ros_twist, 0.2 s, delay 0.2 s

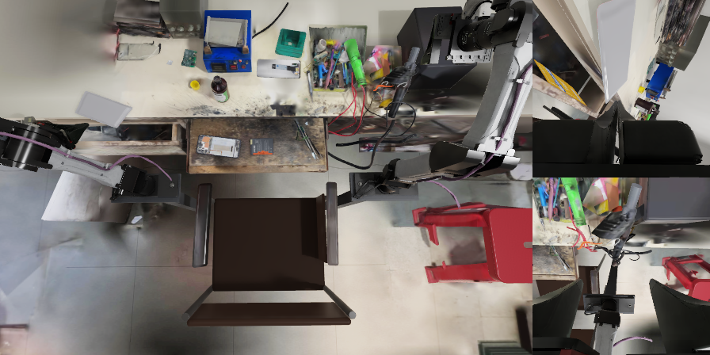R 269 -438 405, 48 2 -88, 2 -100 -2, 87. L 199 610 139, 81 -30 -50, 48 -15 87, 0. Camera -146 4 1058, 18 0 -98, -1 -100 0

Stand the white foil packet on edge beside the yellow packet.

right_twist: {linear: {x: 0.000, y: 0.000, z: 0.000}, angular: {x: 0.00, y: 0.00, z: 0.00}}
right_gripper: {position: 0.087}
left_twist: {linear: {x: -0.002, y: 0.002, z: -0.038}, angular: {x: 0.00, y: 0.00, z: 0.00}}
left_gripper: {position: 0.041}
